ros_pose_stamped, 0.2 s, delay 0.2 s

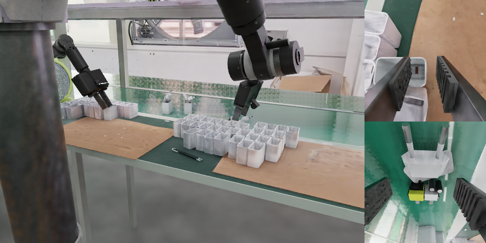R 647 -347 30, 3 28 -96, -99 11 0, 74. L 428 131 67, 8 -55 -83, -99 -14 0, 27. Camera -427 -634 366, 85 43 -32, 45 -89 0
right_pose: {position: {x: 0.6473, y: -0.3466, z: 0.0302}, orientation: {x: -0.659, y: 0.738, z: 0.096, w: 0.109}}
right_gripper: {position: 0.0736}
left_pose: {position: {x: 0.4279, y: 0.1312, z: 0.0673}, orientation: {x: 0.722, y: -0.630, z: 0.218, w: 0.187}}
left_gripper: {position: 0.0271}

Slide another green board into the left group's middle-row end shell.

right_pose: {position: {x: 0.6492, y: -0.3430, z: 0.0208}, orientation: {x: -0.658, y: 0.742, z: 0.083, w: 0.102}}
right_gripper: {position: 0.0661}
left_pose: {position: {x: 0.4268, y: 0.1309, z: 0.0636}, orientation: {x: 0.722, y: -0.630, z: 0.217, w: 0.189}}
left_gripper: {position: 0.0202}
